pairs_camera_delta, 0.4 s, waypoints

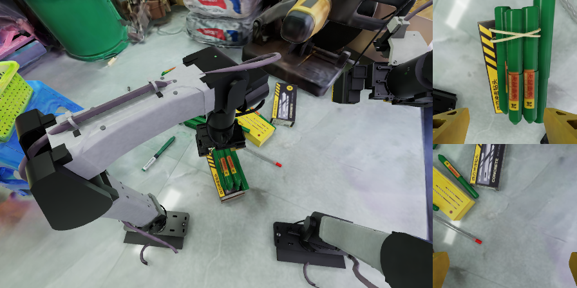R 318 -103 380, 7 0 100, 100 5 -7, 94. L 9 14 476, 1 47 88, 98 -19 9, 58. Camera 618, -5 -48 -88

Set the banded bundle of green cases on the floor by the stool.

L: position x=+26 y=+8 z=+1 rotation rx=-1.6 ry=-0.1 rz=-2.7 grip=-1
